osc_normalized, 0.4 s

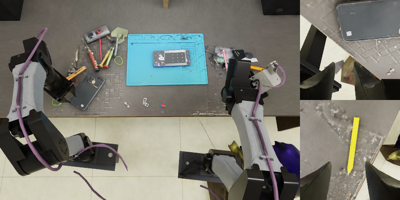R 256 -313 108, 37 -61 -70, -85 -53 1, 46. L 186 307 98, 0 4 -100, 84 -54 -2, 25. Camera -14 -11 875, 27 3 -96, 10 -99 -1

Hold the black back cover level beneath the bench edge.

[-0.011, 0.007, -0.151, -0.027, -0.006, -0.062, -0.03, -0.027, 0.011, -0.154, -0.030, 0.017, 0.073, 0.45]
